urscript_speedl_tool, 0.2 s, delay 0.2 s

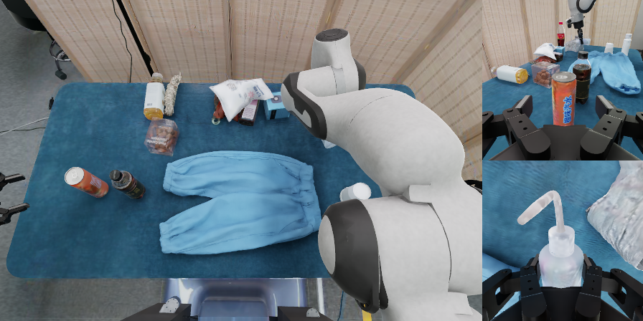R 277 744 413, 22 95 -20, 93 -15 33, 47. L -582 675 181, 88 24 40, 42 0 -91, 78. Camera 847, 0 93 37, 100 0 0

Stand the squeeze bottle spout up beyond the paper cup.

speedl(in_tool([-0.036, 0.061, -0.053, -0.42, 0.52, 0.77]), a=5) # right
rq_move(234) # right
speedl(in_tool([0.000, 0.000, 0.000, 0.00, 0.00, 0.00]), a=5) # left
rq_move(20) # left
